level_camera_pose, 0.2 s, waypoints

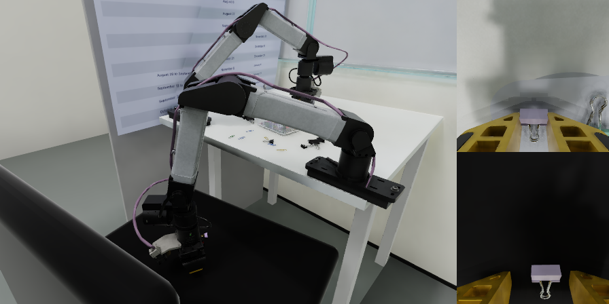R -100 588 537, 3 100 1, -36 1 93, 43. L 293 312 1048, 2 100 1, 68 -1 -73, 18. Camera 330, 0 43 90, 100 0 0
R475647384503600501464501593043 L573578512502600501568499427018

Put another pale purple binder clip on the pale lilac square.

R474648384501600501464500593000 L573579512501600500568499427035
